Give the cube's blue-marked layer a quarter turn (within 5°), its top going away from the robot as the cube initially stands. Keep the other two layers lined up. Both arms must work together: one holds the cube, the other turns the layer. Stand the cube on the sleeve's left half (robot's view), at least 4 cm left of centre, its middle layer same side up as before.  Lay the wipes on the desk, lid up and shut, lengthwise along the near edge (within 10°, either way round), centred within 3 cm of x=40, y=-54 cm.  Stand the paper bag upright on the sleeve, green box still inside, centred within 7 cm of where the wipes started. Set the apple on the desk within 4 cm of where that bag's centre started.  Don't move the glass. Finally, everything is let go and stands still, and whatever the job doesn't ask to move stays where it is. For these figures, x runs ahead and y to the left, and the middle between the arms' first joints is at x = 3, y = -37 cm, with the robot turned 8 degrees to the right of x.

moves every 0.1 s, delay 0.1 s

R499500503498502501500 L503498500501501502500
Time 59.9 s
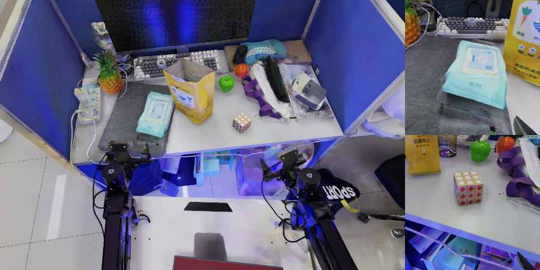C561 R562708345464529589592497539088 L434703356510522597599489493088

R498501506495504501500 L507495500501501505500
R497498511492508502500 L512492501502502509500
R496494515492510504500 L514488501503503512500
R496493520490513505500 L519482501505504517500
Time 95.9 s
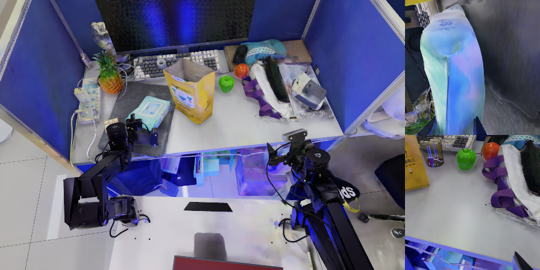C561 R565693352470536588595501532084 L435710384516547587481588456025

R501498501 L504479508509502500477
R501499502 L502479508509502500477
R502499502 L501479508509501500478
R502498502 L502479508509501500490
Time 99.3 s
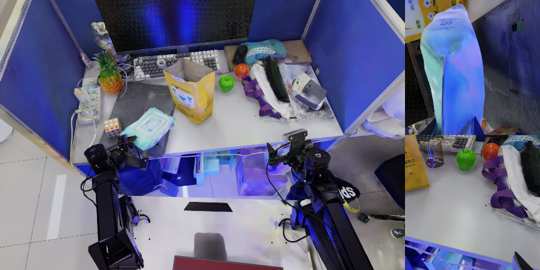C561 R565693352470536588595501532084 L435705361535541584471590468023

R501498501 L532498482499514497490
R501498501 L534497480500515498490
R501499501 L539497476499517498490
L530498482499513498490
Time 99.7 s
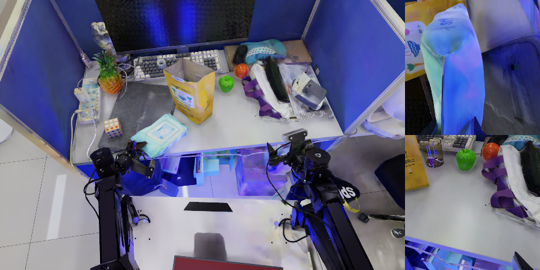C561 R565693352470536588595501532084 L446704354548541578466590474023

R501499501 L530498482499513498490
R501499501 L533496481500514498490
R501499501 L538496479499516498490
L525498486498511497490
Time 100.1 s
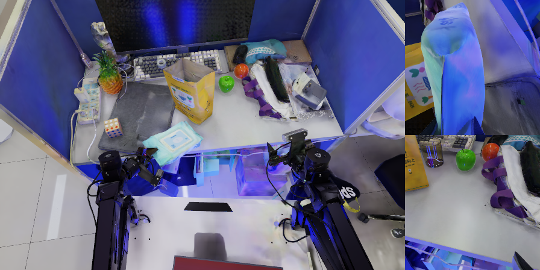C561 R566692352470536588595500532084 L457703347560541569462590480022

L525499493498510498490
L532498497499511499490
L534496497500512498490
L532495506501511498490
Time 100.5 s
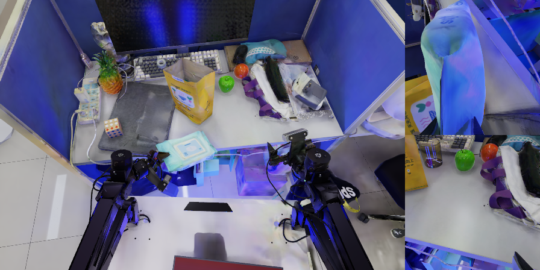C561 R566692352471536589595500531084 L468704342570543557458589483022

L532496516501510499490
L529495519502508499490
L529489523504508497490
L529489529504508497490
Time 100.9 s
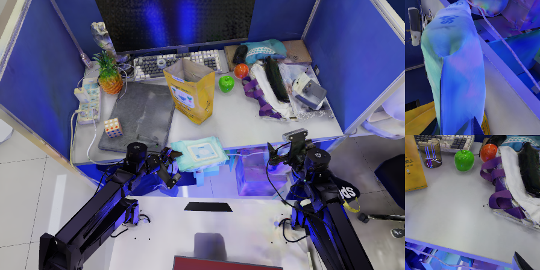C561 R566692352471536589595500531084 L479708345575547546454588484022

L530490532504509497490
L523490522504508497490
L524491520504509496490
L528493522502510497490
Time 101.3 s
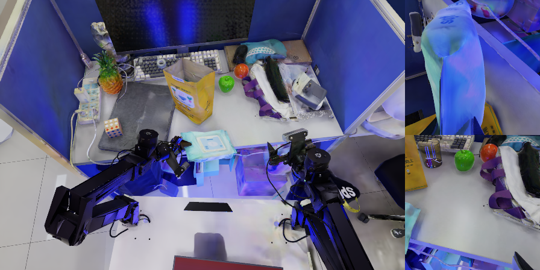C561 R566692352471536589595500531084 L487708355578548541453587488022

L532494526502511497490
L525492519503509497490
L525493518503509496490
L528495521501511497490
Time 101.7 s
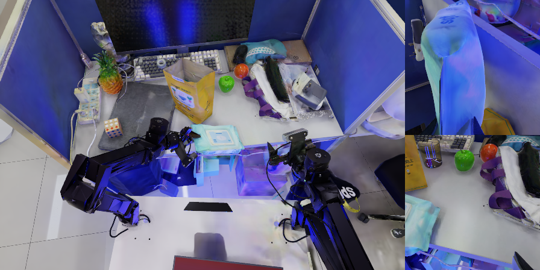C561 R566692352471536589595500531084 L495709364580548535452587492022

L531496525501512497490
L523495517501509497490
L523497514500510497490
L527499517499511497490
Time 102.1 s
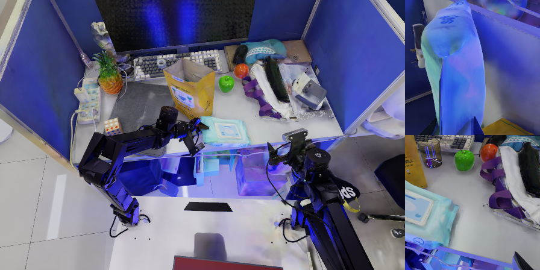C561 R566692352471536589595500531084 L504710374583548529451587496022

L531500521500512497490
L522498511500509498490
L518505507499509498490
L518512507498509497490
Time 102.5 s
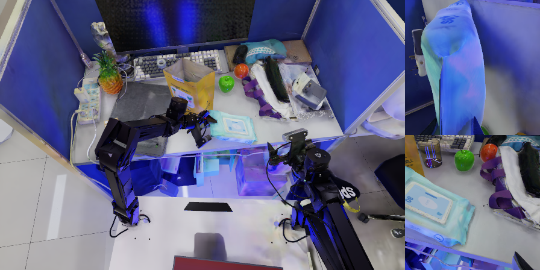C561 R566692352471536589595500531084 L512712382585548523450587500022

L516511507499507497490
L508515501499504499490
L504519498498502500490
L502521497497502501490
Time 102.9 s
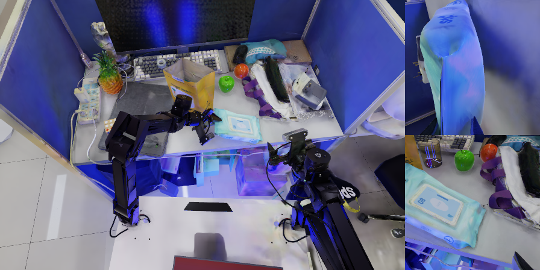C561 R566692352471536589595500531084 L517715385588544518454589504022

L500522496497501502490
L499521496496500503490
L498521496496500503490
L497522495495500503490
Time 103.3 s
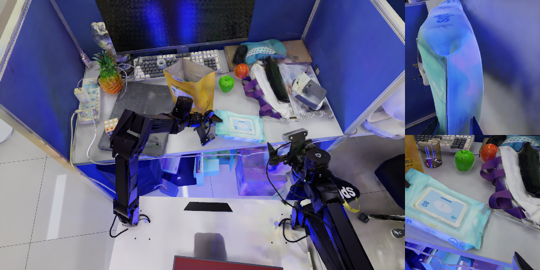C561 R566692352471536589595500531084 L518718386589543517456590506021

L497522494495499503490
L496520494495499504490
L496520494495499504490
L496520494495499504490
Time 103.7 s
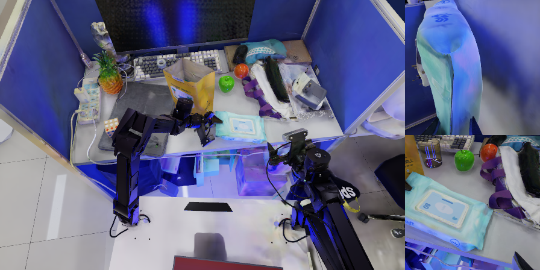C561 R566692352471536589595500531085 L518720386589542517457590507020

L496519494495499504540
L496517494495499504540
L496515494495499504540
L497511494496500503538
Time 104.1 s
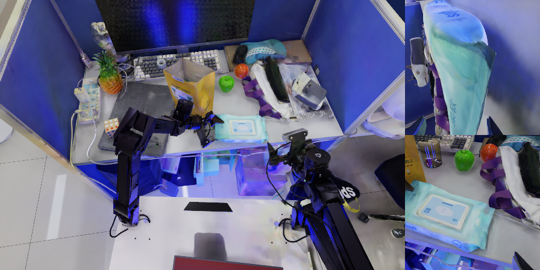C561 R566692352471536589595500531085 L518723386589543517455589506053

L497510494496500503524
L498510494496500503511
L498510494495500503500
L497510494495500503500
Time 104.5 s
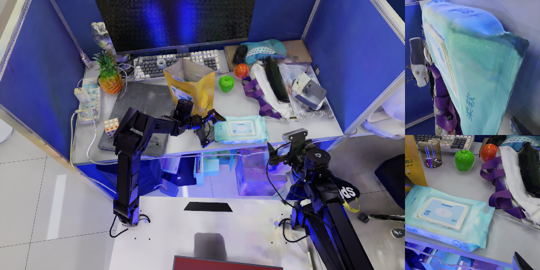C561 R566692352471536589595500531085 L518723386588543517455589506082

L497511493495500503500
L497512493495500503500
L497511493495500503500
L497511493495500503500
L497512493495500503500
L497511493495500503500
L497511493495500503500
L497511493495500503500
L497512493495500503500
L497512493495500503500
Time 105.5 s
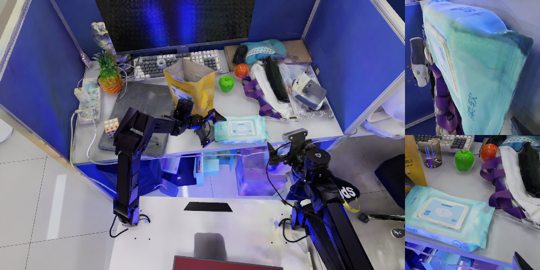C561 R566692352471536589595500531085 L518723386588544517455589506082

L497509494496500502500
L497509495497500502500
L497509495497500502500
L497509495497500502500
L498508495497500502500
L498508495497500502500
L498507496497499501500
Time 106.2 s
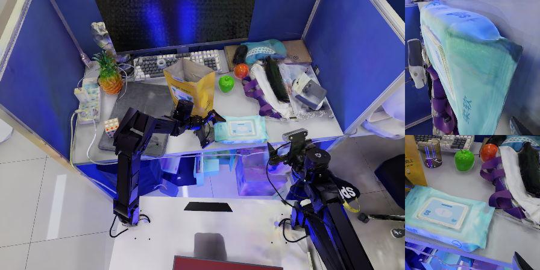C561 R566692352471536589595500531085 L518723386588544516454589505082

L498506496497499501500
L499505497497500501500
L499504498
L499505498
